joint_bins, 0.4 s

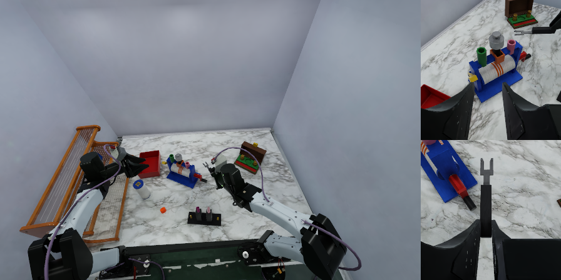R joints 36 66 40 1 9 -1, 312 -113 158, 80 40 -44, 47 -88 6, 15. L joints 10 76 51 10 70 13, 355 211 250, 51 -86 -8, -86 -51 0, 35. Camera -111 -68 879, 67 -4 -74, -8 -100 -2

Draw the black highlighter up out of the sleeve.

174 151 160 106 189 159 0 128 128 128 128 128 128 107
